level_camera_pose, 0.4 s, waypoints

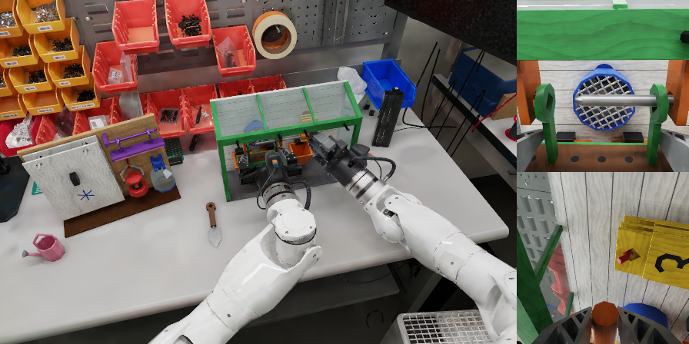R 105 598 682, -65 -28 70, -6 94 32, 17. L -11 625 653, -20 14 97, 98 1 20, 77. Camera 774, -3 73 69, 100 3 0
R526649421435472570494594532017 L497656413480514597598501520077

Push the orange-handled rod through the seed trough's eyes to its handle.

R523650419435472571493595531000 L497656413480514597598499520036
